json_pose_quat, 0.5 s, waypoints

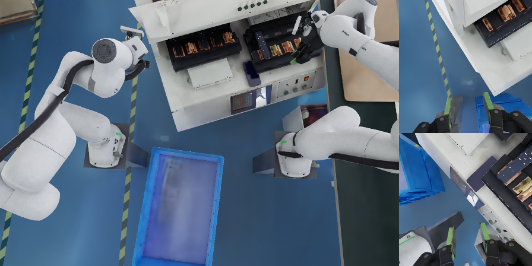R 349 -393 246, -14 36 -92, 94 -24 -23, 42. L 260 279 290, 35 -2 -94, -9 -100 -1, 49. Camera -217 3 1258, 20 0 -98, 5 -100 1
{"right": {"position": [0.349, -0.393, 0.246], "rotation": [0.187, -0.785, -0.589, -0.053], "gripper": 0.042}, "left": {"position": [0.260, 0.279, 0.290], "rotation": [0.001, 0.983, -0.045, 0.178], "gripper": 0.049}}

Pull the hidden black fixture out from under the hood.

{"right": {"position": [0.355, -0.354, 0.207], "rotation": [0.225, -0.671, -0.707, 0.007]}, "left": {"position": [0.267, 0.144, 0.213], "rotation": [-0.037, 0.950, 0.044, 0.305], "gripper": 0.040}}
